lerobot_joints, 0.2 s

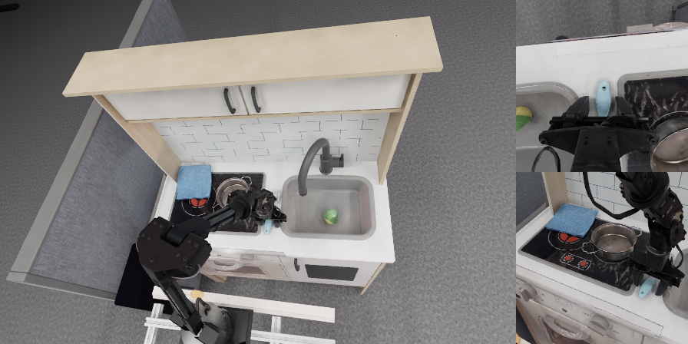R joints -21 17 32 2 40 -19, 268 -95 15, 2 0 -100, 6 100 0, 35. Camera 6 -251 764, 47 23 -85, 13 -97 -19
{"j1.pos": -20.6, "j2.pos": 17.0, "j3.pos": 32.3, "j4.pos": 1.9, "j5.pos": 40.1, "j6.pos": -18.5, "grip.pos": 66}

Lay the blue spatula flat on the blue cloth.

{"j1.pos": -20.6, "j2.pos": 17.0, "j3.pos": 32.3, "j4.pos": 1.9, "j5.pos": 40.1, "j6.pos": -18.6, "grip.pos": 65}
